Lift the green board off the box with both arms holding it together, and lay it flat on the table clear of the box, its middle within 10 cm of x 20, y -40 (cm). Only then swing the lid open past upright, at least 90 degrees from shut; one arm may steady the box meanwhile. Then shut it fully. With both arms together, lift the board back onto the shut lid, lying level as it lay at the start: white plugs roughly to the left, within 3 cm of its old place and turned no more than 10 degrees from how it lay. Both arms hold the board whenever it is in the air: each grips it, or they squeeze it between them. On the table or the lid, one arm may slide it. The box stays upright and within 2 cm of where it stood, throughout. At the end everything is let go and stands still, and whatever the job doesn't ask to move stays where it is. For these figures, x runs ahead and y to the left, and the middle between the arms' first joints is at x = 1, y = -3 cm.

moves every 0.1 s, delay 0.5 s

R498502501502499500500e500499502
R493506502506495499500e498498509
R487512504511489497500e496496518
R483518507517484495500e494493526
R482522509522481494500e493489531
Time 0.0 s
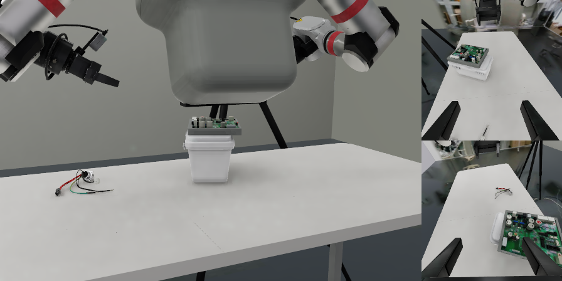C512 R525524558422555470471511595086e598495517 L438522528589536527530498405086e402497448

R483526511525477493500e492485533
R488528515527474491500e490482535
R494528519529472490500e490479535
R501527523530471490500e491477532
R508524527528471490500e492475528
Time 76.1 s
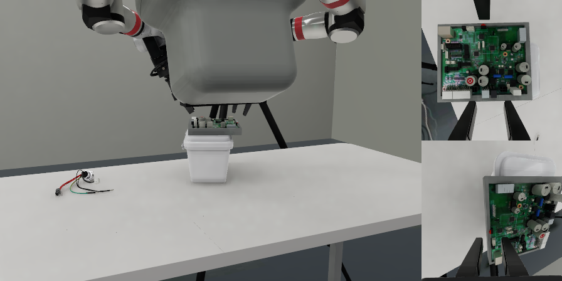C512 R523547581475597500403475499027e591476547 L485545578552586500502500400039e436472519

L499498501
L498499502
L498499502
hold
hold
hold
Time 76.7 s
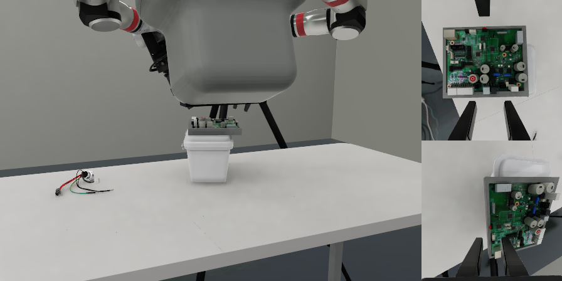C512 R523545581475597500403475499027e592475547 L484543578552586501501500400039e434470519

hold
hold
hold
hold
hold
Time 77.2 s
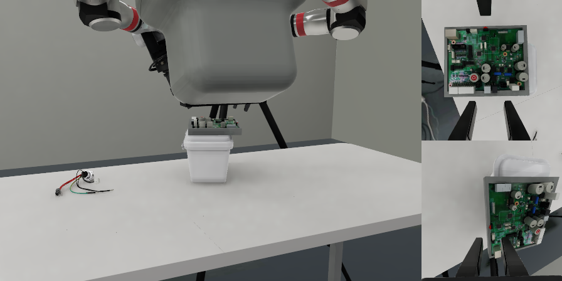C512 R523545581475597500403475499027e592475547 L484543579552586501502500400039e434470519

hold
hold
hold
hold
hold
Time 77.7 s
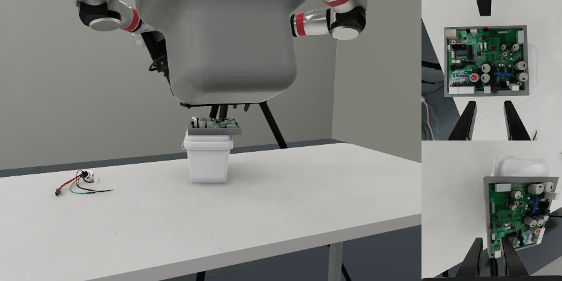C512 R523545581475597500403475499027e592475547 L484542579552586501502500400039e434470519

hold
hold
hold
hold
hold
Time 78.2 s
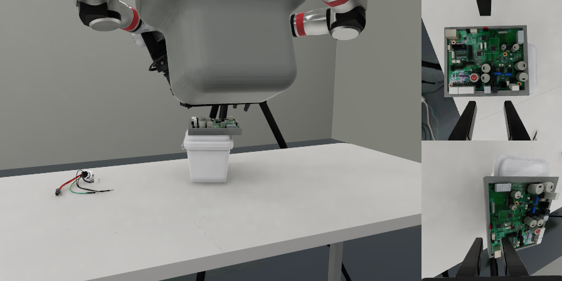C512 R523545581475597500403475499027e592475547 L484542579552586501502500400039e434470519

done
